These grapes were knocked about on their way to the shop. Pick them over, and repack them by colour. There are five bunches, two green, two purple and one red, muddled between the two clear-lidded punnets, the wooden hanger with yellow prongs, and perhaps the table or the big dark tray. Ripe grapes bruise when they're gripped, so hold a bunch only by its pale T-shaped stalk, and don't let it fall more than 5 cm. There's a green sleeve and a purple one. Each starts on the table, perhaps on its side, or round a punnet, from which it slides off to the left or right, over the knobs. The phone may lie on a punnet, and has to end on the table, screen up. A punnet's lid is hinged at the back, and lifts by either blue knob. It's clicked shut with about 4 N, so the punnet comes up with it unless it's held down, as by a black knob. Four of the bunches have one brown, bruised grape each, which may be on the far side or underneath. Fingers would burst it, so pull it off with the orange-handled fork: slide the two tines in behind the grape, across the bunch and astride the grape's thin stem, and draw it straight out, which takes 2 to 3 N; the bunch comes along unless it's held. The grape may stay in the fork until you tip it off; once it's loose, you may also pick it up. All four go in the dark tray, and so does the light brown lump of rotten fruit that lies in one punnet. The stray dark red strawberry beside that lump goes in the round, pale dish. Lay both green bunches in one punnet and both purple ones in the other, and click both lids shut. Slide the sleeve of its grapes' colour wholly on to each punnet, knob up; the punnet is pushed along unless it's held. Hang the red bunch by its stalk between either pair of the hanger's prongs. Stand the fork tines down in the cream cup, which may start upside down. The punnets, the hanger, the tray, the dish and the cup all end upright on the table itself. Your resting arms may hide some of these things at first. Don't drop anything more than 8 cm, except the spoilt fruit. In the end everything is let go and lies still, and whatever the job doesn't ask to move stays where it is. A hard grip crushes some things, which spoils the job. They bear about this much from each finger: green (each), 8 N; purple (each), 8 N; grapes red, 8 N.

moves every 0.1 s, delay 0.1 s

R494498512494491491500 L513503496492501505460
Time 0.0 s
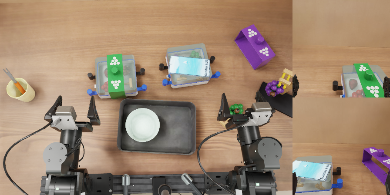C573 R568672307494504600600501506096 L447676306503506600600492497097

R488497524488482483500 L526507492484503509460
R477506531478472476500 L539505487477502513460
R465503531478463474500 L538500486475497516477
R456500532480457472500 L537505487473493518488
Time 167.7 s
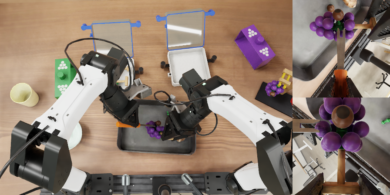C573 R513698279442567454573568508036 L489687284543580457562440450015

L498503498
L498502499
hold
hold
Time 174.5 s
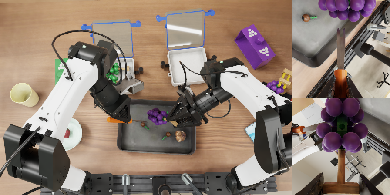C573 R517682295422544456555582484036 L483681286541581458563441450015

R538500569555463494500
R540506568552464492500
R541513571550464489500
R541516573548465486500
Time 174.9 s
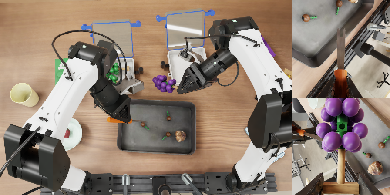C573 R526678317438570465553570548036 L483681286541581458563441450015

R541518574544463484500
R541519573540462482500
R541522573536462481500
R541524572532462480500
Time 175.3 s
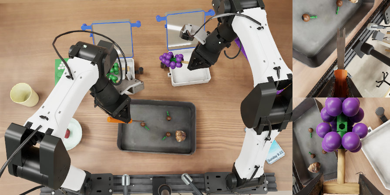C573 R534680339458589484535532588036 L483681286541581457563441450015

R538523564526467482500
R536524556520472484500
R528519535511481488500
R521515520506489492500
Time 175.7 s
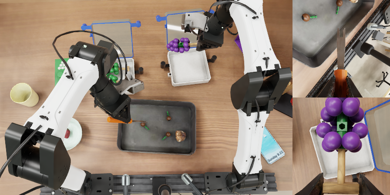C573 R541685356472596497509506599036 L483681286541580457564441450015

R515509509502495494500
R511507507501498496500
R510508506500499496500
R510508506500500496500
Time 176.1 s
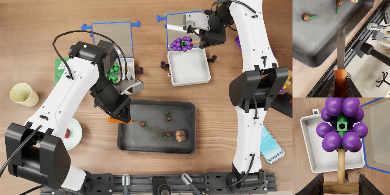C573 R543686356474597497504504600036 L483681286541580457564441450015

R509508505500500497500
R507506503
R503503502
hold
